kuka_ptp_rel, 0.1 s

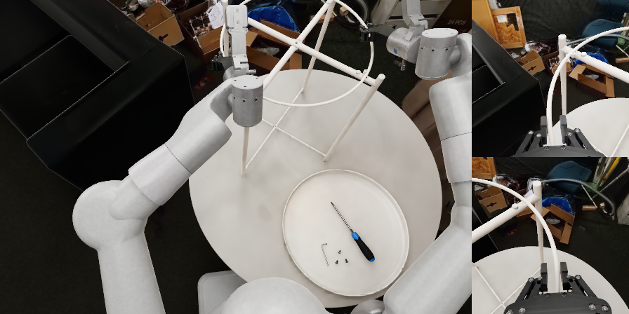R joints 124 41 -118 -49 107 45 4, 716 -370 508, 84 7 -53, 12 -99 5, 17. L joints -111 6 89 -61 -133 28 71, 669 15 504, 88 9 -47, 7 -100 -7, 18. Camera 128 49 1113, 39 -4 -92, -11 -99 0

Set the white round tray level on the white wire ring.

R: GRIP(17.8)
L: PTP_REL {A1 0.02, A2 0.02, A3 0.01, A4 -0.05, A5 0.01, A6 -0.04, A7 0.01}
L: GRIP(17.7)
